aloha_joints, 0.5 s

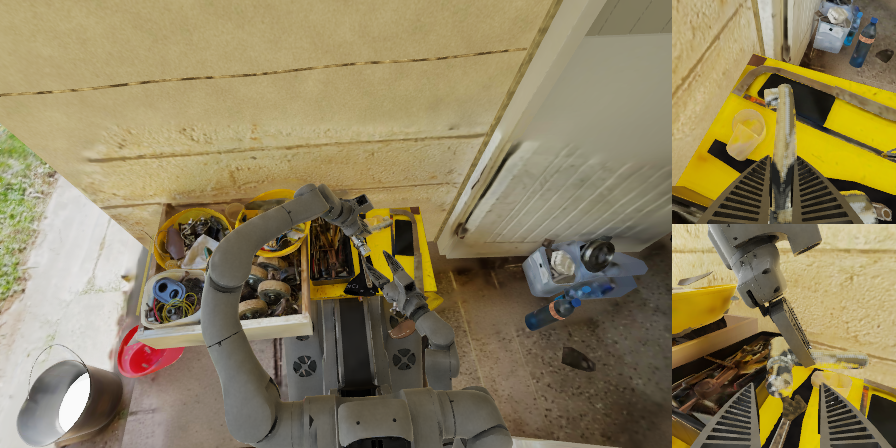R joints -116 3 -7 -163 -25 -55 38, 465 -86 141, 86 40 -31, 43 -90 3, 67. L joints -30 22 118 -82 -91 42 -27, 587 -70 127, 16 -46 -87, -95 -32 0, 22. Camera 5 53 1199, 50 -1 -87, -6 -100 -2
[-0.517, 0.385, 2.068, -1.424, -1.591, 0.738, -0.476, 0.18, -2.032, 0.053, -0.128, -2.843, -0.438, -0.968, 0.667, 0.56]

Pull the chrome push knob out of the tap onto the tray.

[-0.518, 0.387, 2.068, -1.408, -1.577, 0.734, -0.492, 0.00, -1.996, 0.057, -0.134, -2.822, -0.431, -0.983, 0.675, 0.56]
